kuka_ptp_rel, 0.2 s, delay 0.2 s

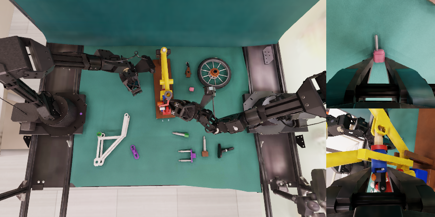R joints 14 9 39 71 -49 22, 25 -7 155, 53 79 -32, 20 -49 -85, 27. L joints 25 13 31 0 46 -5, 144 164 15, 0 1 -100, -87 -50 -1, 19. Camera -150 25 793, 22 -2 -97, 0 -100 2

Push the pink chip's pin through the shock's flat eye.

R: GRIP(0.0)
L: PTP_REL {A1 -0.04, A2 0.04, A3 0.10, A4 0.07, A5 -0.10, A6 -0.18}
L: GRIP(31.5)
